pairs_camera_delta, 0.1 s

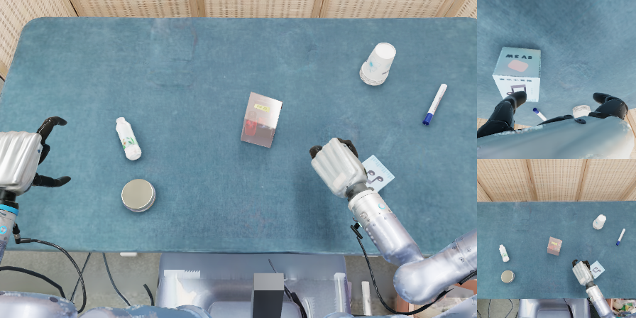R 221 10 827, 34 -4 94, -72 -66 23, 88, tips -2 81 134, -9 153 141, -21 78 98, -34 85 78, -49 82 68. L -334 -11 721, 37 -12 92, 2 -99 -13, 96, tips -11 70 140, -2 154 141, 12 81 93, 28 85 80, 45 83 71. Camera 876, 0 -40 -91

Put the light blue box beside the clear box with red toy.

R: position x=+26 y=+10 z=+2 rotation rx=-4.0 ry=-0.9 rz=+4.2 grip=+8 thumb thumb_x=+0 thumb_y=+1 thumb_z=+0 index index_x=+0 index_y=-1 index_z=+0
